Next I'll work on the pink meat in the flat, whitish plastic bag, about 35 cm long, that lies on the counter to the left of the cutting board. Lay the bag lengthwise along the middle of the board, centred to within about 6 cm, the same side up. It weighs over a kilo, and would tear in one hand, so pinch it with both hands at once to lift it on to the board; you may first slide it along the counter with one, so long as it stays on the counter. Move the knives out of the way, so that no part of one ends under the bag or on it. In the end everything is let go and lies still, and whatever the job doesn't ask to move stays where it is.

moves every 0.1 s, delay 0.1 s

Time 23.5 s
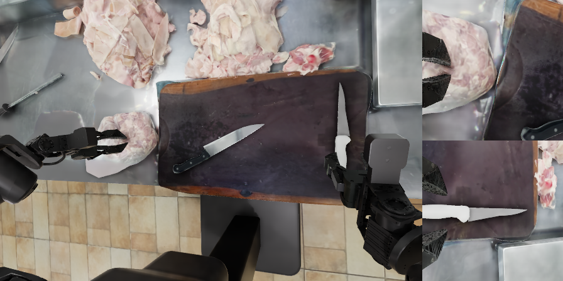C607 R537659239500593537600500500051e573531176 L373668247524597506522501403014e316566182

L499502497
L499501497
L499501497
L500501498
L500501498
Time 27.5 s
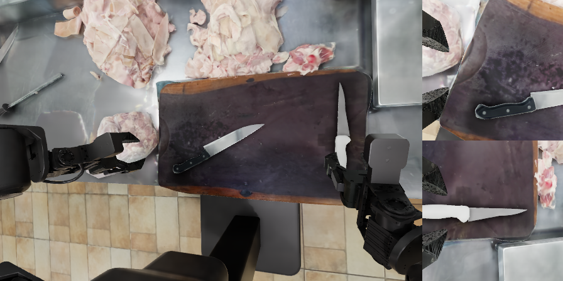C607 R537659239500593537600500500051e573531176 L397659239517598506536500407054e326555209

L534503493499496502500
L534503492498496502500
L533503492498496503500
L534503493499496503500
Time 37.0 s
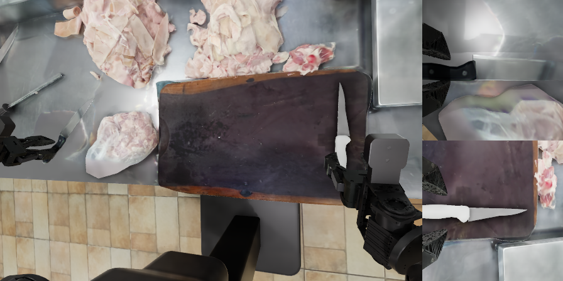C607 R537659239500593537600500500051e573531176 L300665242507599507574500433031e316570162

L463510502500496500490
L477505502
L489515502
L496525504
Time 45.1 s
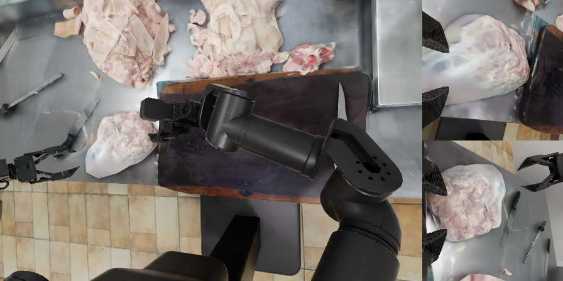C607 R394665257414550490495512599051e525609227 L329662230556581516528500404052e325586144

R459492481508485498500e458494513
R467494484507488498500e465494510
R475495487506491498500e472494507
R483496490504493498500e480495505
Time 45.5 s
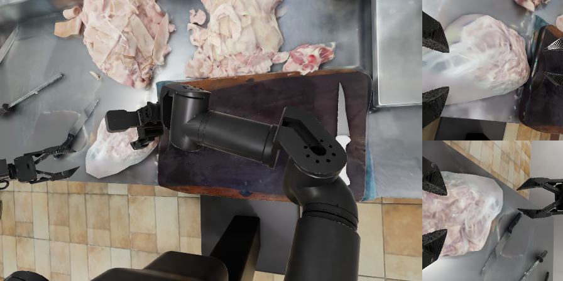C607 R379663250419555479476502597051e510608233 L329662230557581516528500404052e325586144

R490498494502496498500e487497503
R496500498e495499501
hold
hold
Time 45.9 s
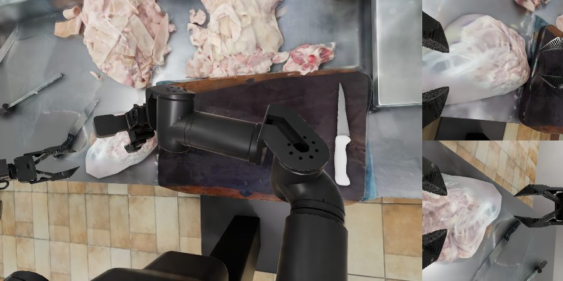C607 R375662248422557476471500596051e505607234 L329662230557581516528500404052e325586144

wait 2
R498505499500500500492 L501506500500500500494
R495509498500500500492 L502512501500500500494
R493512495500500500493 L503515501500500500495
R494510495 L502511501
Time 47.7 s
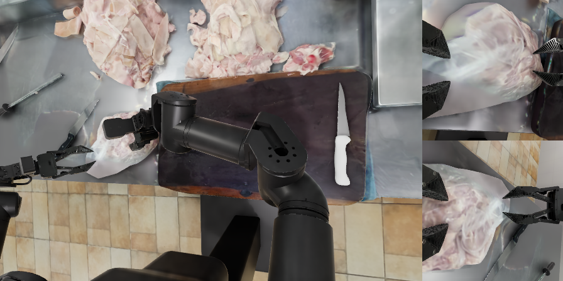C607 R371674247421557477472500596032e499610231 L332677232557581517528500404032e324589149

R503499498500499500483 L499499498500500500483
R502499498500500500476 L499499497499499500477
R501500500500500500480 L500499497499499500484
R501494501500500500485 L500494498500500500486
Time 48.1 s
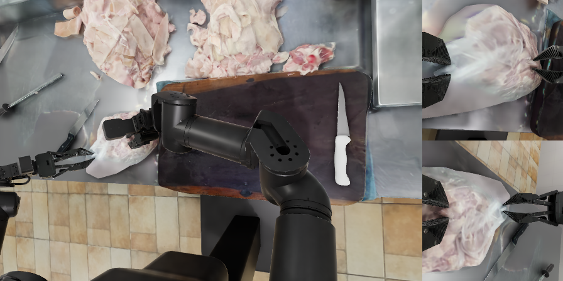C607 R372673246422557476471500596015e500609232 L331676232557581517529500404015e324588149

R500488501500500500485 L500489498500500500486
R500486501500500500485 L500488498499500501486
R500486501 L500487498
R500485500 L500486498
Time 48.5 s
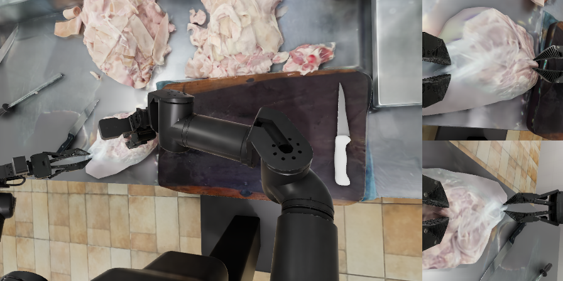C607 R372669246422558476470500596015e500608233 L331672231556581516529499404015e324587148

R500483501 L499485500
R498487503 L499491501
R497491503 L499496501
R497493502
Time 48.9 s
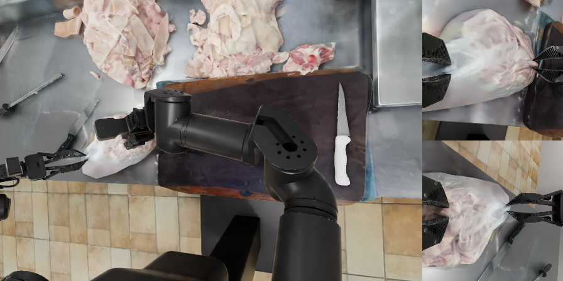C607 R373666246423558476470501596014e502606234 L331668231556581516528499404014e324586146

R497493502
R497493502
R497493502
R498495502
R499496501
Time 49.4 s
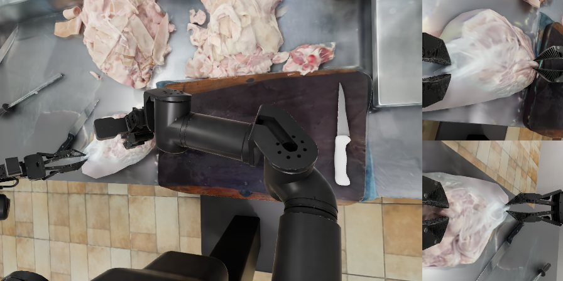C607 R373666246422558476471500596014e502606234 L331668231556581516529500404014e325586146

R499497501
R499498501
hold
hold
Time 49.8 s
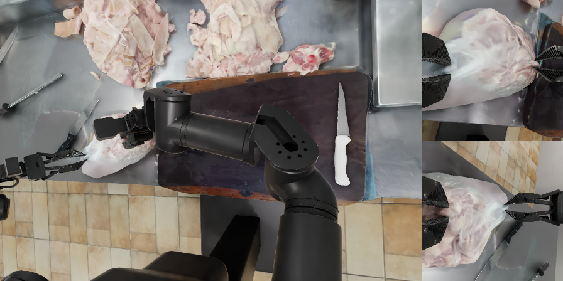C607 R372665246422558476470500596014e502606234 L331668231556581516529500404014e325586146

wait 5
R500494500 L501494500
R500488500 L501488500
R500485500 L500486501
R501485500 L501486501
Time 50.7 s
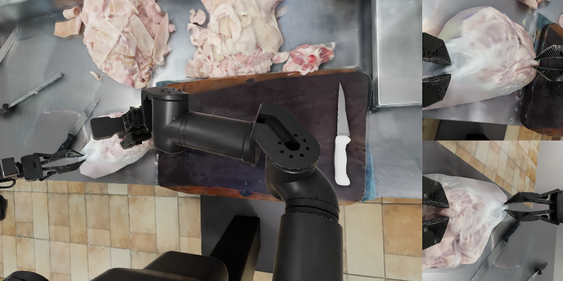C607 R372662247422557476471500596013e502605235 L331665231556581516529499404014e325586145

R503486500 L502486500
R503486500 L503485501
R503486500 L503485501
R503487500 L502487501
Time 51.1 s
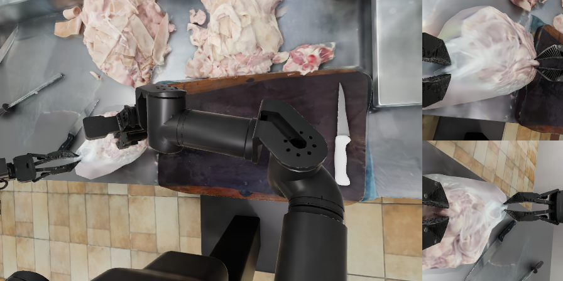C607 R373656247422557476471500596013e504603236 L332659231556581516529499404014e325585143

R508491500500501500490 L507491501
R512494500 L511493502501501500490
R515496500e515494504 L513494502
R515495500500501499490e516493504 L513494502
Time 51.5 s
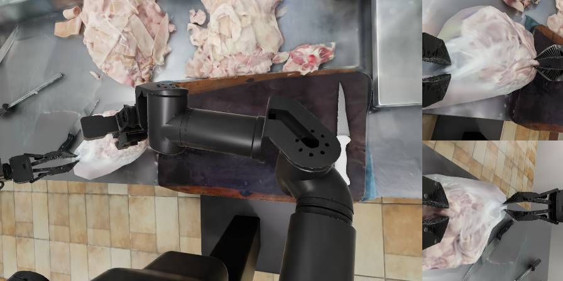C607 R376652247421557477472500596013e508602237 L335655231556581516528500404014e326584141

R513496500 L512495502500501500490
R513498499500501500490 L512497502
R515500500 L513498502500501500490
R516501499 L514499502
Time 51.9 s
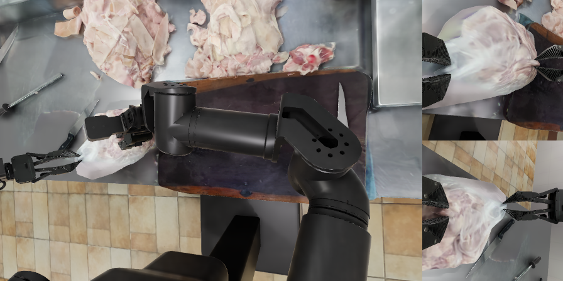C607 R381650247421557478473500596013e513600238 L340653232556581516527500404014e326584140

R516501499500501499490 L514499502500502500490
R515501498 L513500501
R515502498500501500490 L513500501
R516502499 L514500502
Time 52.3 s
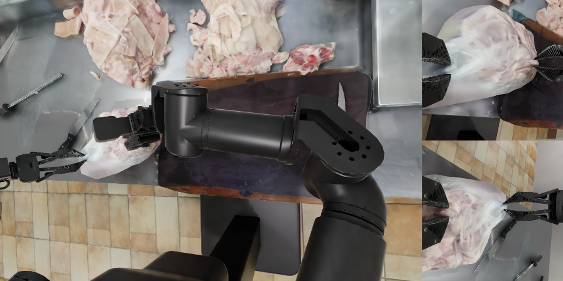C607 R387649247421558480474499597013e519600237 L346653233557581515525500403014e326584140

R517502499499501500490 L514500502500502500490
R516501498 L514500502
R515501498499501499490 L513500502
R515501499 L513500502
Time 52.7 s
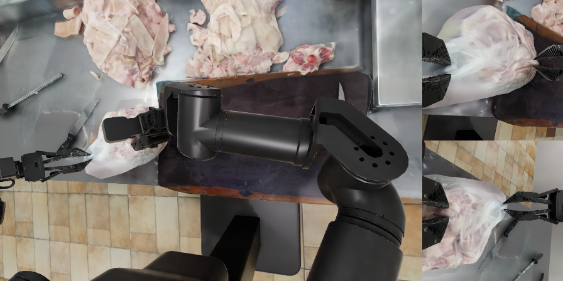C607 R393649247420557481476499597013e525599235 L351652233557581514524500403014e326584140

R516502498500501499490 L514500501500502500490
R517502498 L515500501
R516502498499501500490 L514500502
R515502499 L513500502
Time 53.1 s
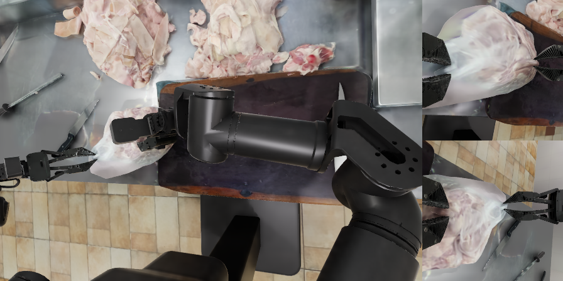C607 R399649247420558482477499597013e531598234 L357652234558581514523500403014e326584140

R516502498499501500490 L514500502500502501490
R516502497 L515500501
R516502498500501499490 L515500501
R516502498 L514500501499502500490
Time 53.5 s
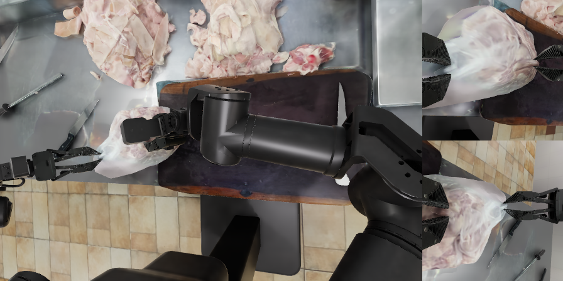C607 R405649247420557483479499598013e536598231 L363652234557581513522500402014e326583141

R516502498499501500490 L513500502
R516502498499502500490 L514500502
R517503498 L515500502500502500490
R516503498 L515500502
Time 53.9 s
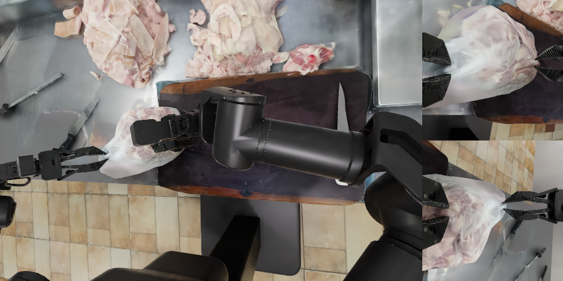C607 R410648246419557484480499598013e542596229 L368652234558581511520499402014e325583142

R516502499500501499490 L515499502
R516502499 L514499502
R516502499 L514499503501502500490
R516503498499501500490 L514500502
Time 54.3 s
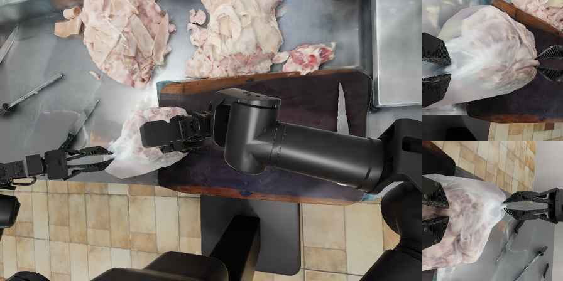C607 R416648246420558485481499598013e547595226 L374652235558581511519500402014e324583144

R516503498 L514500502
R517503498499502499490 L515499502500502500490
R516502498 L514499502
R516502498 L514499502
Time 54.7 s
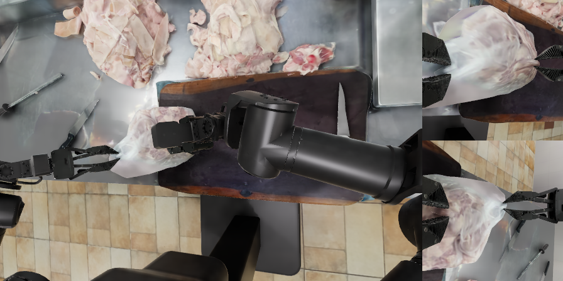C607 R422648246419557487483500599013e552593222 L379652235558581510517500401014e323583146

R516503498 L515500502500502500490
R517503498500501500490 L515500502
R517503497 L515500502
R516503497499501499490 L514499501500502500490
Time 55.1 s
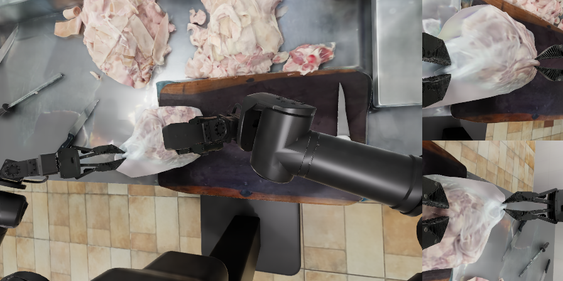C607 R428648246419557488485499599013e556591219 L385652235558581509516500401014e322582149

R515503497 L514499501
R516502498500501499490 L514500502
R517503497500502500490 L515500502500502500490
R517503497 L515499502
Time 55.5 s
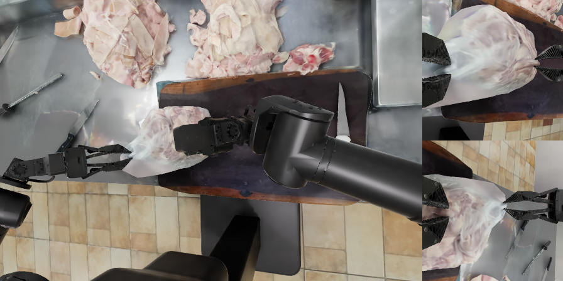C607 R433648245419557489486499599013e561589215 L391652236558581508514500401014e321581153

R516503497 L514499502
R515503497499501499490 L514499501500502501490
R515503497 L514500502
R516502496 L515500502501502500490
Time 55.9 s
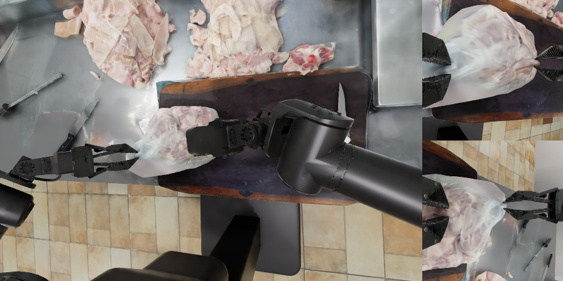C607 R439648245419557491488499599013e564586211 L396652236558581507513499401014e319580159

R517502496499501499490 L515499501
R515503496 L514499501500502500490
R515503496 L514499501
R516503496499501500490 L514500501
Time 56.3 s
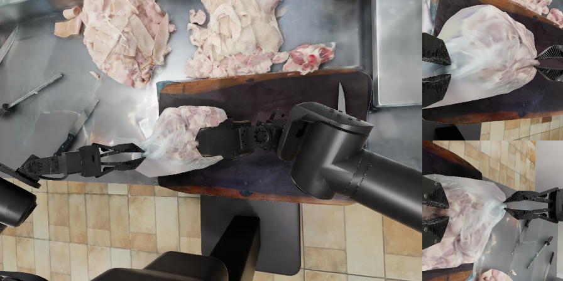C607 R445648245419558492489499599013e568584207 L402652236559581506512499401014e317577165

R516503496 L515499501501502501490
R516503495 L515499501500503501490
R515503496499501500490 L513499501
R515503496 L512500502
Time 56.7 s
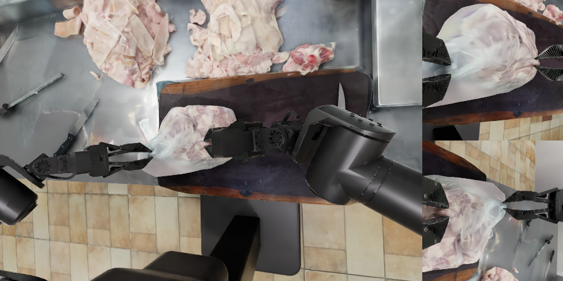C607 R451648245418557493490499600012e571581203 L408652237558581505510499400014e316572174

R516504495499501499490 L513500501500502500490
R516504495 L513500501
R516503495498501499490 L513501501
R515504495 L512501501501502501490
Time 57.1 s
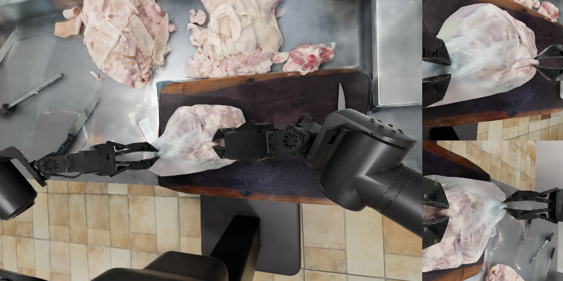C607 R457648245418558495492498600012e573578199 L414651237559581505509499400014e317563185

R515504495499501500490 L512501501
R516504496 L513501502500502500490
R517505495498501499490 L514500501
R516504496 L514501502
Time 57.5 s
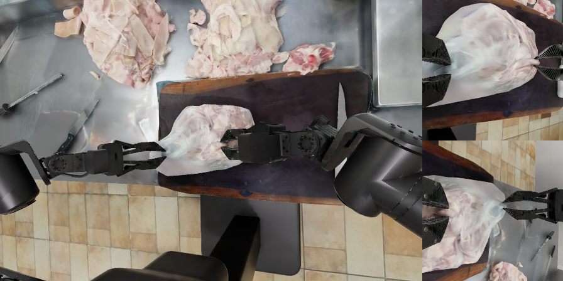C607 R462648244418557496493498600012e575575195 L419652237559581504507500400014e319556195

R516504496498501500490 L513501502500502500490
R516504496499502500490 L513501502
R516505495 L514501502500502500490
R516505495 L514501502
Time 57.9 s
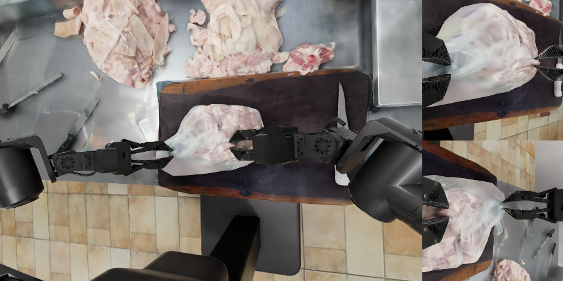C607 R468648244418557497495498600012e577572191 L425652238559581503505499400014e323552204

R516505496498501499490 L514501502501502501490
R516505496 L513500502
R516505496498502500490 L514500502
R517505497 L514501503500502500490
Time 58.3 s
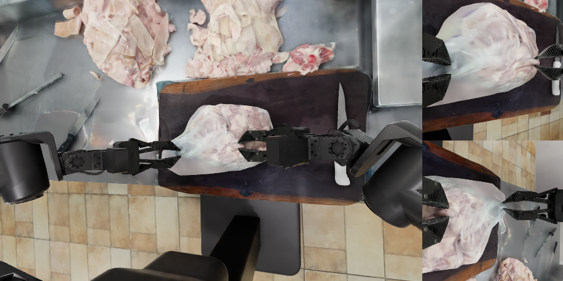C607 R474648244418557498496498600012e578569188 L431652238558581502504500400014e328550212

R517505496 L515501503
R517505497 L515501503
R516505496499502499490 L514501502501502500490
R516505496 L514501503
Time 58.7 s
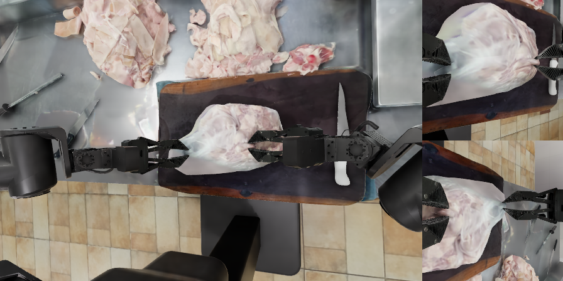C607 R480649244418557499498498600012e578567186 L436652239558581501502500400014e333549219

R516505496 L514501503
R517505496 L515501503500502500490
R517505496498502499490 L515502503
R516506497 L514501503
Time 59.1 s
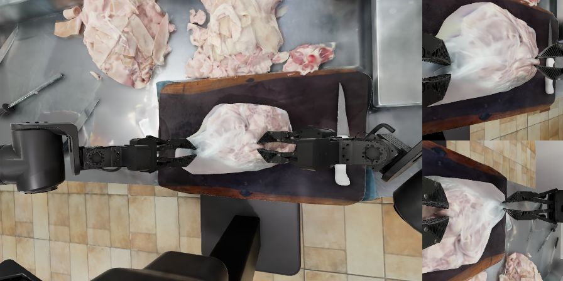C607 R486649243418557500499498600012e579565183 L442653239558581500501499400014e337549224

R514509496 L512504502
R512511496 L510507503501502500490
R510512496 L509508502
R509511496 L507508502
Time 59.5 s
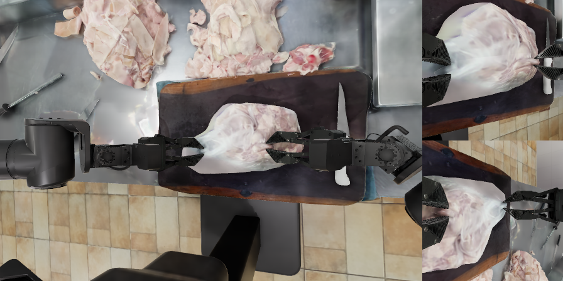C607 R490651244418558501500498600012e579564182 L447655240559581499499500400014e342550229

R508511496498501500490 L507507501
R507510496 L506506501
R505510497 L503506502
R503510498 L501506504
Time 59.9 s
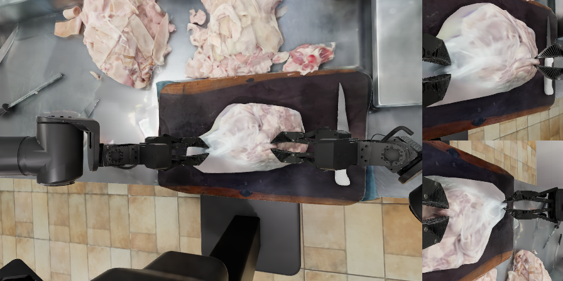C607 R493654244418557502501499600012e579565183 L449657240559581499499500400014e344551231

R501509498 L500506504
R501509498 L500506503
R501509497 L500506503
R501508497 L500505503
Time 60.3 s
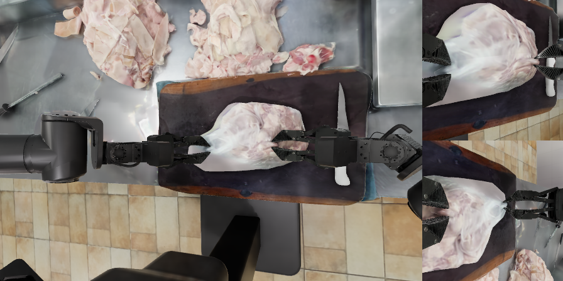C607 R493656245418557502501499600012e578567184 L449660241559581499499500400014e345553232

R501508496 L500505502
R500508496 L500505502
R500508495 L500505501
R500508495 L500505501
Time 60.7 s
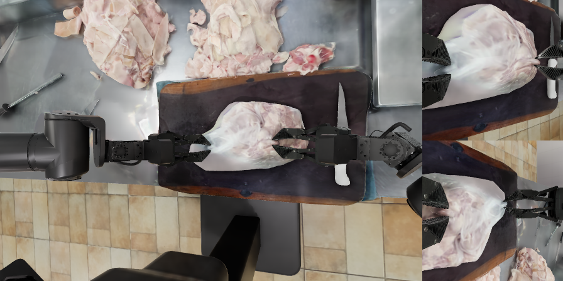C607 R493657246418557503502498600012e578568185 L449661242559581500500500400014e346554232

R500509494 L500505501
R500509494 L500505501
R500509494 L501505501
R500509494 L501505501
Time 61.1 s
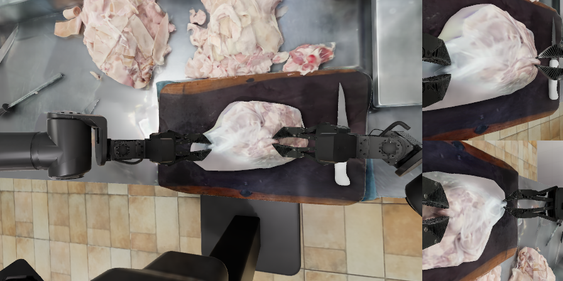C607 R493659247418557503502498600013e578569185 L449663243559581499500500400014e346555233

R500509494 L500505501
R500509494 L500504501
R500507494 L500503501
R500506494 L500502501
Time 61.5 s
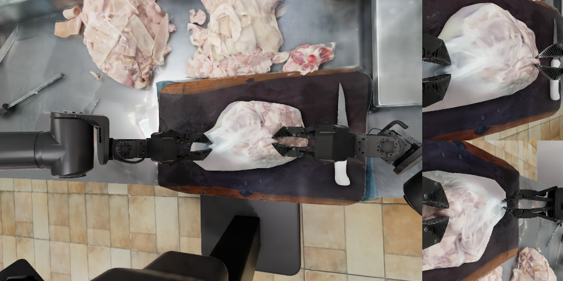C607 R493660247418557502502498600013e578570186 L449664243559581499500499400014e346556233

R500506494
R501505494
R501505494
R501505494
R500505494
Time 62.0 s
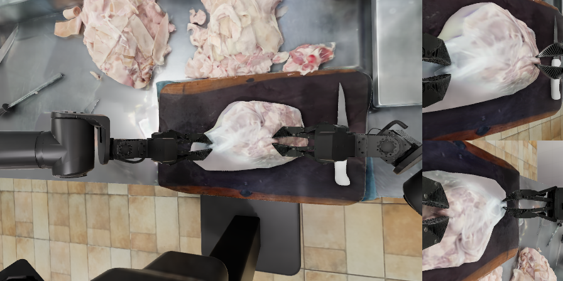C607 R493660247418557502502498600013e578570186 L449664243559581499499500400014e347556233

R500504495
R501503495
R500502496
R500502496
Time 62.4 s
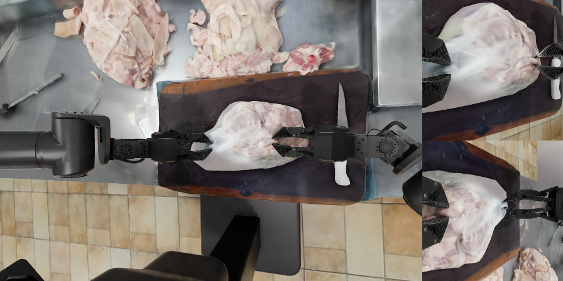C607 R493661246418557502502499600013e578570186 L449664243559581499498500400014e347556233

R500502497
R500501497
R500501498
R500501498
R500501498
R500500498
R500500498
R500500498
R500500498
R500500498
R500500498
R500500498500500500538 L500500500500500500537
R500500498500500500538 L500499500500500500537
R500498500500500500531 L500498500500500500531
